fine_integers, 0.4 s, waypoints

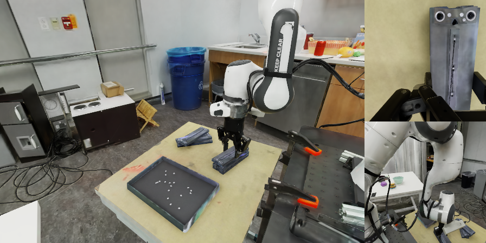R 394 -100 -67, 0 1 -100, -96 27 1, 53. Camera 180 489 398, 54 -70 -47, -81 -59 -4
39427,-9971,-6696,-18939,25020,185,5341

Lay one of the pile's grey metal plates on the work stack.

39132,-10053,-6741,-19198,24877,40,1339
